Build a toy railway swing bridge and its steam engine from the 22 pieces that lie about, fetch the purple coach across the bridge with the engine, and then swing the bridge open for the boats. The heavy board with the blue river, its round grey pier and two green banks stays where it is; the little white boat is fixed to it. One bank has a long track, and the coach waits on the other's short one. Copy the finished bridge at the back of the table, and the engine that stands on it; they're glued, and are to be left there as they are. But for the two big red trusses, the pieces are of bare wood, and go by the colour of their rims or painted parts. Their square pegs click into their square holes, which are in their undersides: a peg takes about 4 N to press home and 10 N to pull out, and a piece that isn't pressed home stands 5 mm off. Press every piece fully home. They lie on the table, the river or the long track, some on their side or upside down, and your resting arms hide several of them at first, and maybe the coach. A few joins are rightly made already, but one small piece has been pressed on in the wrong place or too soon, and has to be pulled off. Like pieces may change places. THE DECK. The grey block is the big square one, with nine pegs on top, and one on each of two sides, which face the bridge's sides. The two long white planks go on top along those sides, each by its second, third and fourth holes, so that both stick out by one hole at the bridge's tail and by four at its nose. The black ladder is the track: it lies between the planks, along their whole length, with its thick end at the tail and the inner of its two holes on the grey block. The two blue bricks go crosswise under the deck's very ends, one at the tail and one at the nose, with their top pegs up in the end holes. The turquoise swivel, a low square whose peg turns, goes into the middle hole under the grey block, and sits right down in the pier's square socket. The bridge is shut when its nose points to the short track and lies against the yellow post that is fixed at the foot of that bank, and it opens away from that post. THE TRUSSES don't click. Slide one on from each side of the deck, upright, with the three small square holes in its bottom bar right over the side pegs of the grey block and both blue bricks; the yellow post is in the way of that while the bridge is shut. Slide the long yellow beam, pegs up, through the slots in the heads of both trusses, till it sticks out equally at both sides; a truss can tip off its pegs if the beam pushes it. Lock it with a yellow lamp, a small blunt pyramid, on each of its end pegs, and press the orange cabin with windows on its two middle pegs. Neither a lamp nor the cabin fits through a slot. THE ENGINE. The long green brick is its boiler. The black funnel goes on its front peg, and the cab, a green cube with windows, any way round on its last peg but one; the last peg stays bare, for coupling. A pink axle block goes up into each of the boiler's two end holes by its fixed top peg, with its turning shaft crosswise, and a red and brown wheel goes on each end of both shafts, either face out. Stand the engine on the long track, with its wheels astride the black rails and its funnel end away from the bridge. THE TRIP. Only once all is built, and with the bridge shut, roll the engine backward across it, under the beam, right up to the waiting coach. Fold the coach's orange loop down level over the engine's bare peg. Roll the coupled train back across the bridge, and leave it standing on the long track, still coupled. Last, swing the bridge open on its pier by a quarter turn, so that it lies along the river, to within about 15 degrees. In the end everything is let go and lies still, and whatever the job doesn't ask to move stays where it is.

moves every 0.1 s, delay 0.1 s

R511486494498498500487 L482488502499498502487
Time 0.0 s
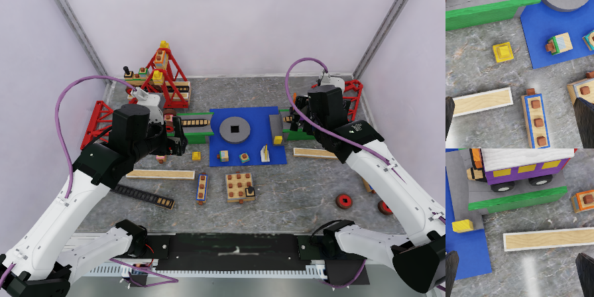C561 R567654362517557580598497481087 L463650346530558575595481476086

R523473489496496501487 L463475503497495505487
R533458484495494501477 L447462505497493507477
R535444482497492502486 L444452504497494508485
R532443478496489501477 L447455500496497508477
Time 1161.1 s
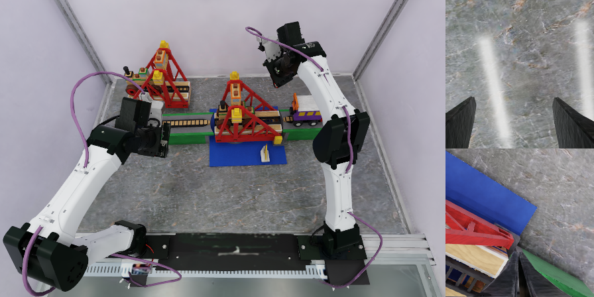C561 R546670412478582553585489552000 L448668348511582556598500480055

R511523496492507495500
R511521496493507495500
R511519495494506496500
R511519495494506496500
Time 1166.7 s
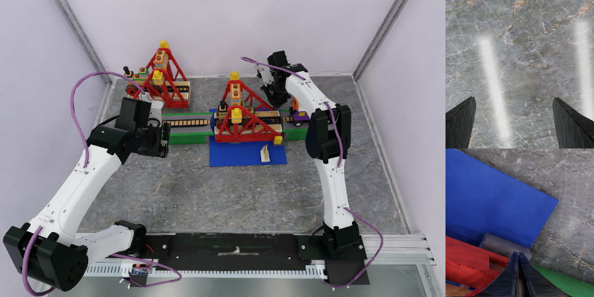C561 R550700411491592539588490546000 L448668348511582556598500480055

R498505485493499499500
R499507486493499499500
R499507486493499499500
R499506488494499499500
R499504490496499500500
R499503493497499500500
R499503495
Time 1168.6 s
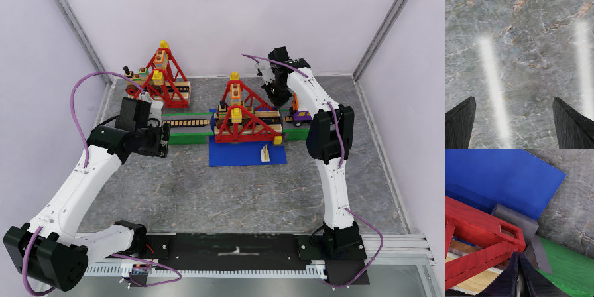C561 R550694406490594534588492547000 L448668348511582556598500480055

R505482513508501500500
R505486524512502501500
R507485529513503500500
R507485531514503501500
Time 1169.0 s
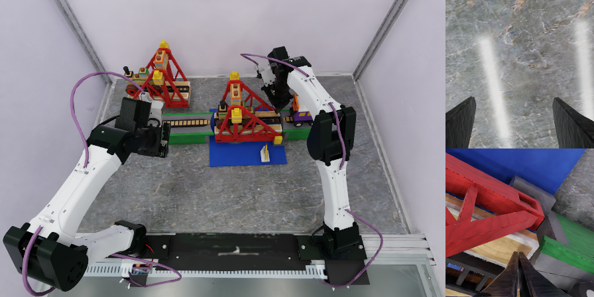C561 R549693400490596527587495549000 L448668348511582556598500480055

R506484532515503501500
R504485531514502501500
R503485529514502501500
R503487525511501501500
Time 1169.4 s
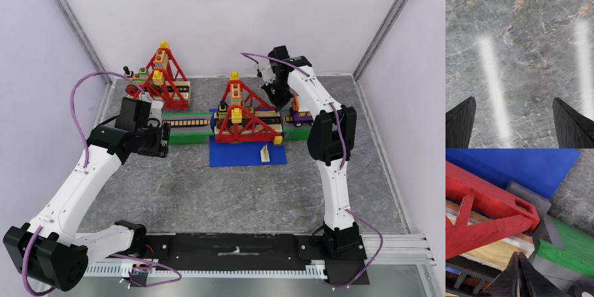C561 R549692403490595531587494548000 L448668348511582556598500480055

R501492518508501501500
R499496511505500500500
R498502505
R498504501
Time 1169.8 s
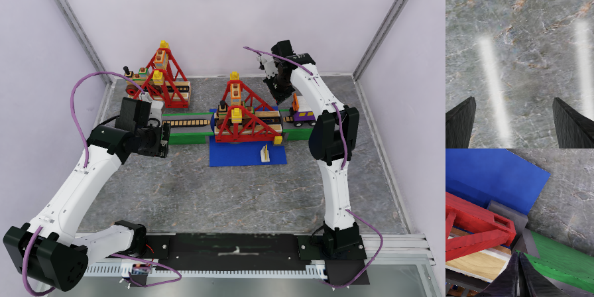C561 R550688408490591539588490546000 L448668348511582556598500480055

R499505499
R499505497
R499505497
R500505497
R500505498
R501505498
R500504498
R500505498
R500504498
R501504498
R501504498
R500504498 L509497507499508500500
R500504498 L518493514497515500500
R500504498 L526492521497522500500
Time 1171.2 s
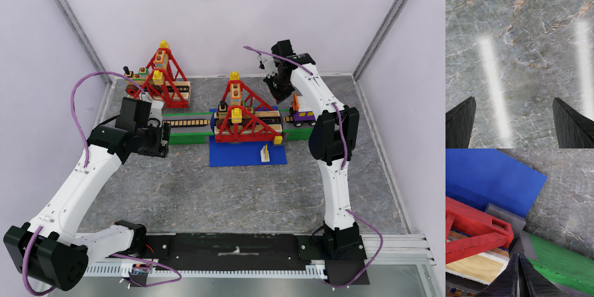C561 R551688409490591540588490546000 L449668349512582555598500479055

R500504499 L530491524497527499500
R500503499 L532493521498530499500
R500503499 L533493520498531498500
R500503500 L533494520498532497496
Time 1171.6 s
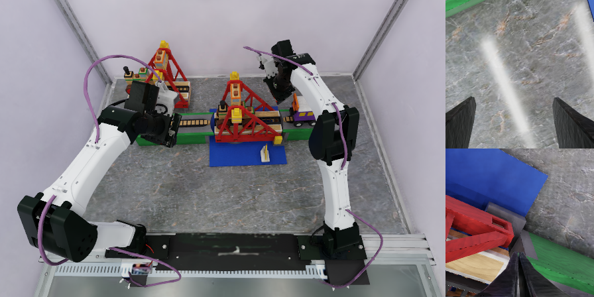C561 R551688408490591540588490546000 L456667357523584549591499459055

R500503500 L534494520499532497500
R500503500 L534495519499532496492
R500503500 L534495518500532495494
R500503500 L535495517500532494493
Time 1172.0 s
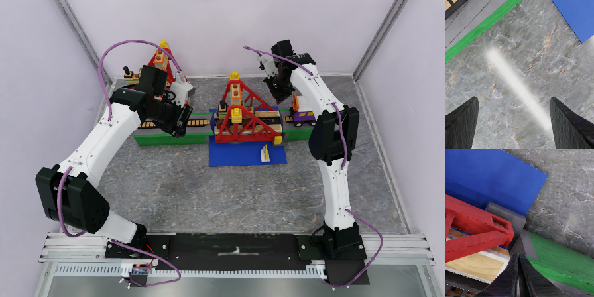C561 R551688408490591540588490546000 L465666366536584540577497436049

R500503500 L535495517501532493500
R500502500 L536495517502532492500
L536494516502532491500
L536494515503532490500
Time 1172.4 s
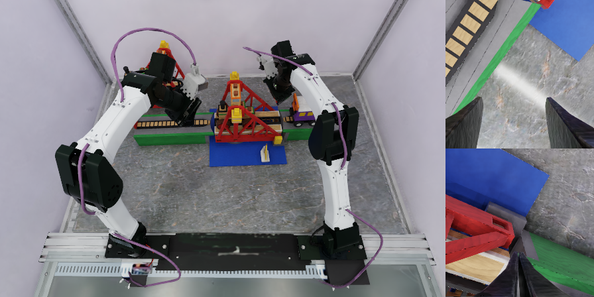C561 R551689408490591539588490546000 L473665375549581531557496418044

L537494515503532489500
L537495514503531488500
L537495513503531488500
L536495511503530487500
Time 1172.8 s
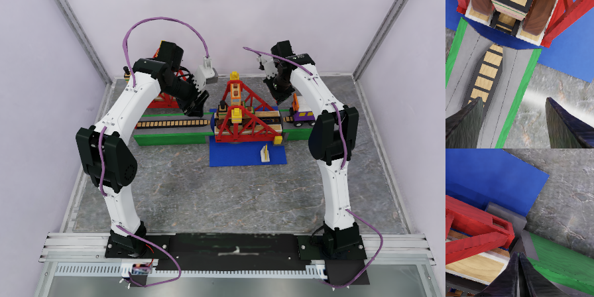C561 R551689408490591539588490546000 L483665384562576520534497406044

L533495507503527487500
L528495501502523488500
L523500494500517491500
L521502490498513493500
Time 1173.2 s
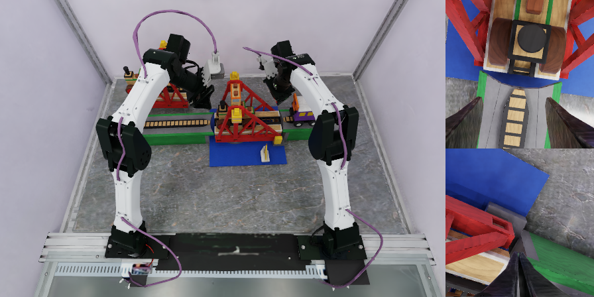C561 R551689408490591539588490546000 L490665391571570511513501401044

L519505489497509494500
L518505491497508494500
L515505493498506494500
L514506495498506495500
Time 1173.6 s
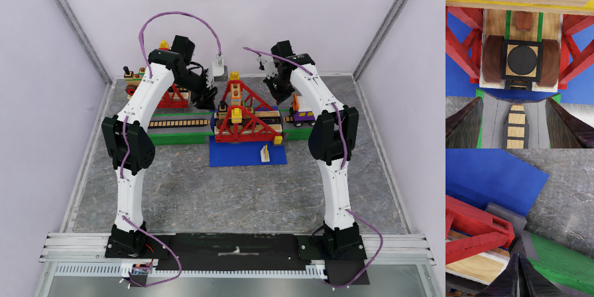C561 R551689408490591539588490546000 L494666390573568506507501400044

L514508496498505495500
L515510495497505495500
L514509495497505495500
L512507494497505495500
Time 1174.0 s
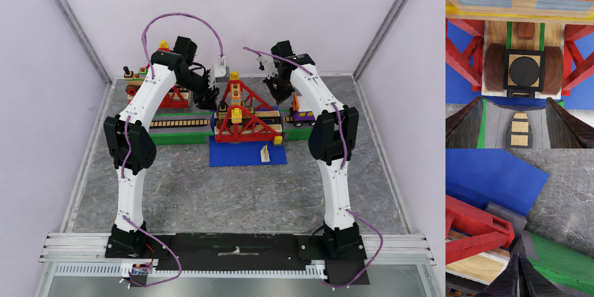C561 R551689408490591539588490546000 L496667391574567506505503400044

L509507493496504496500
L508506493496504496500
L508505493496504496500
L508505493496504496500
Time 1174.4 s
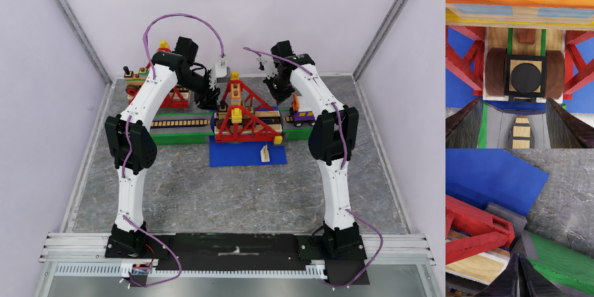C561 R551689408490592539588490546000 L497667391575566505505503400044

L506505493497503497500
L504503494498502498500
L502500496
L501496499
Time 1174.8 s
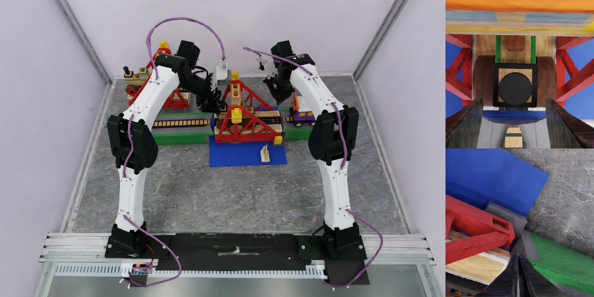C561 R551689408490592539588490546000 L498670390576565501502499400044

L500494501
L500495501
L499495501
L499495501
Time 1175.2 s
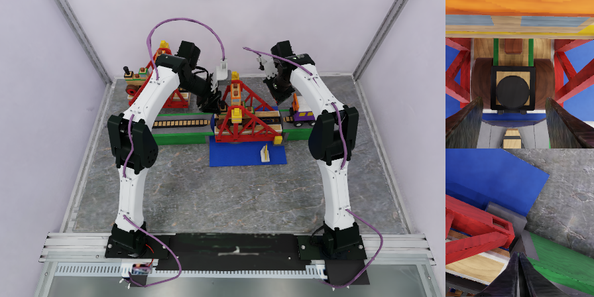C561 R551689408490592539588490546000 L499670390577564500502499400044

L499496500
L499496500
L499496500
L499496500
L499496500
L499496500
L499496500
L499496500
L499496500
L499497500
L499498500
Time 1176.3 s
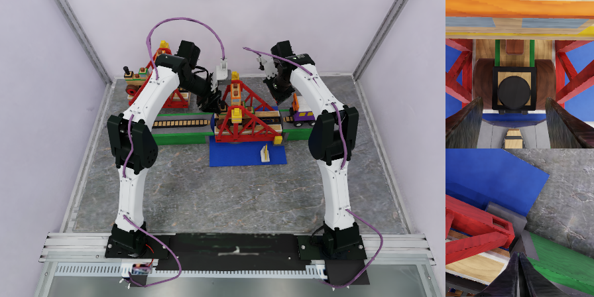C561 R551689408490592539588490546000 L499669390577564501502499400044

hold
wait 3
L501508500
L502515500500501501500
L503520500
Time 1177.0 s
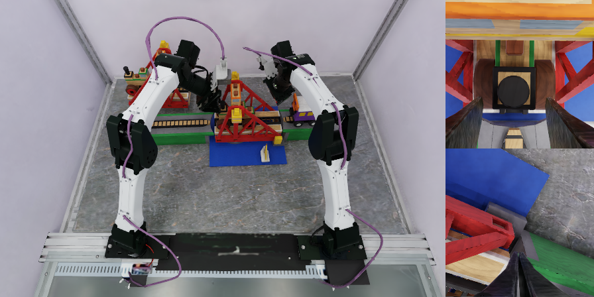C561 R551689408490591539588490546000 L499669389577564501502500400044

L503518501
L505516502
L505513503
L506513503
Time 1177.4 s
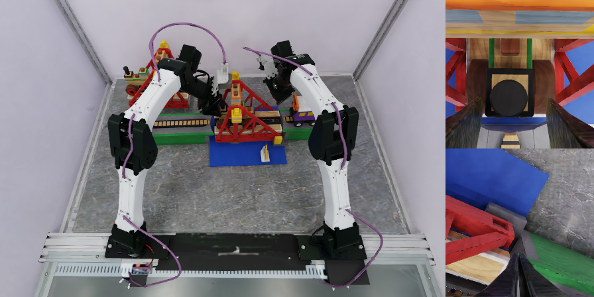C561 R551689408490591539588490546000 L499673389577564500501499400044

L505513502
L505512502
L505513502
L504512502
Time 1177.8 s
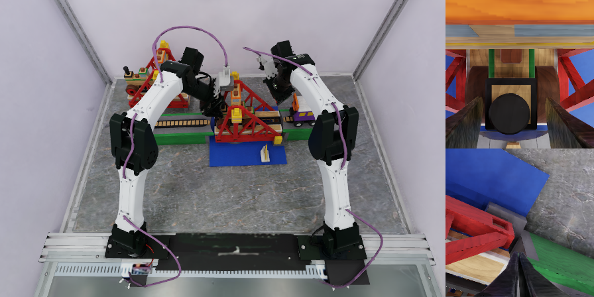C561 R551689408490591539588490546000 L501676389577564500500500400044

L502510501
L501508501
L500507501
L500506501
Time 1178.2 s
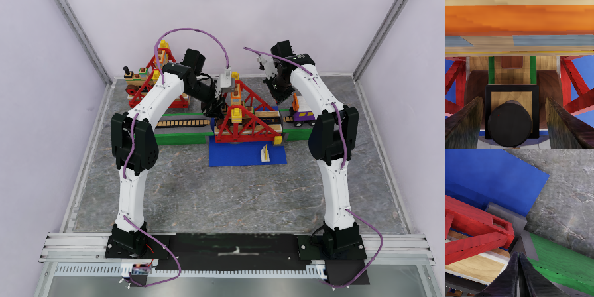C561 R551689408490591539588490546000 L502677389577564500500501400044

L500506500
L500506500
L500505500
hold
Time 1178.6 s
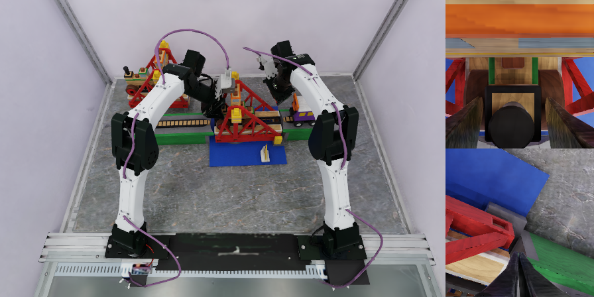C561 R551689408490591539588490546000 L502678390577564500500500400044

L500502500
L499502500
hold
L499502500
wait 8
L500501500500500500473
L500501500500500500473
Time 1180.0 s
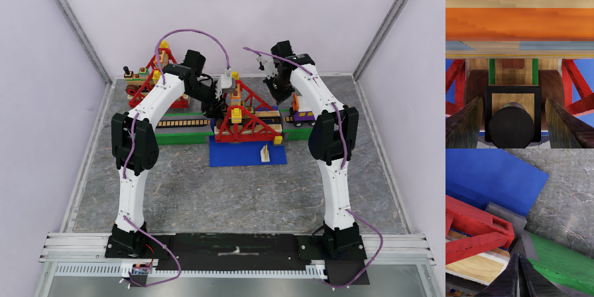C561 R551689408490591539588490546000 L502678390577564501501500400041

L500502500500500500481
L500501501500500500487
L500501500500500500487
L500501500500500500487
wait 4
L494501501
L487501502
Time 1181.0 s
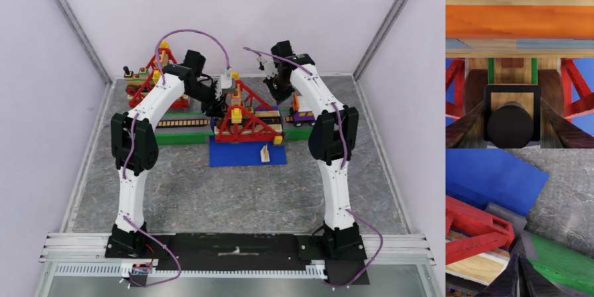C561 R551689408490591539588490546000 L502678389577564501501500400031

L482501502
L477501501
L471501501
L467501502
